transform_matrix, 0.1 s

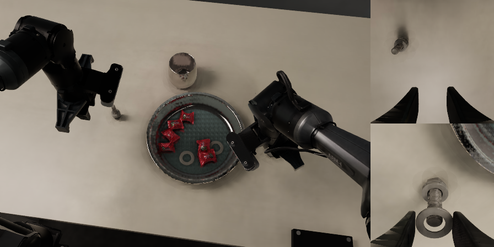R 273 -178 83, 15 -25 -96, 83 56 -2, 35. L 274 228 132, -1 0 -100, -100 4 1, 27. Camera -13 -19 741, 42 6 -91, 13 -99 0
right matrix: -0.545 0.826 0.148 0.273 0.788 0.564 -0.246 -0.178 -0.287 -0.017 -0.958 0.083; gripper: 0.035
left matrix: -0.037 -0.999 -0.009 0.274 -0.999 0.037 -0.001 0.228 0.002 0.009 -1.000 0.132; gripper: 0.027

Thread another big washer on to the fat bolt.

right matrix: -0.546 0.823 0.154 0.276 0.786 0.567 -0.245 -0.182 -0.289 -0.012 -0.957 0.079; gripper: 0.029
left matrix: -0.037 -0.999 -0.009 0.274 -0.999 0.037 -0.001 0.228 0.001 0.009 -1.000 0.132
